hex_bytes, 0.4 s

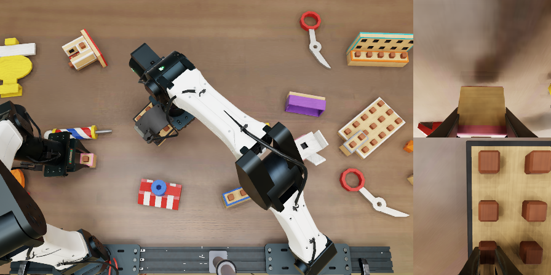R -69 805 301, -4 100 4, -68 -6 73, 13. L -296 854 204, 47 88 6, 1 -7 100, 31. Camera 896, 1 96 29, 100 -1 0

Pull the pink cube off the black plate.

86D8DC8BF86994379DFFF80B7FA80E800800800D5E
